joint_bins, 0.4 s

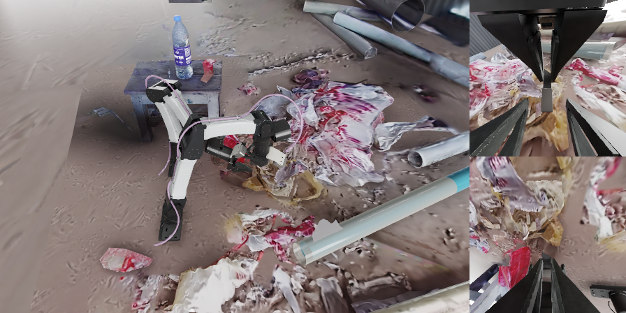R joints 16 109 103 -77 -13 39, 358 -28 186, 4 25 -97, -37 -90 -25, 11. L joints -38 73 22 32 -20 10, 322 -7 163, 91 -27 -30, -36 -89 -27, 53. Camera 214 -970 1075, 3 74 -67, 100 -5 -1

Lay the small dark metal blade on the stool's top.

128 128 128 128 128 128 13 129 128 129 126 130 128 147
